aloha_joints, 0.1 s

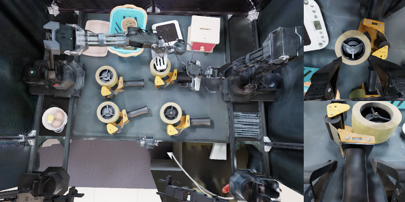R joints -4 1 74 3 -40 -5, 24 -153 32, 7 80 -60, 100 -6 5, 64. L joints 9 26 -14 -1 66 -1, 72 -40 123, 2 -19 -98, -99 -15 1, 64. Camera -280 -4 959, 18 0 -98, 3 -100 0
[0.152, 0.457, -0.245, -0.019, 1.158, -0.012, 0.98, -0.064, 0.012, 1.295, 0.060, -0.692, -0.079, 0.98]

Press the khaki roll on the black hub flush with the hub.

[0.142, 0.466, -0.232, -0.014, 1.159, -0.009, 0.99, -0.064, 0.010, 1.296, 0.060, -0.687, -0.077, 1.00]
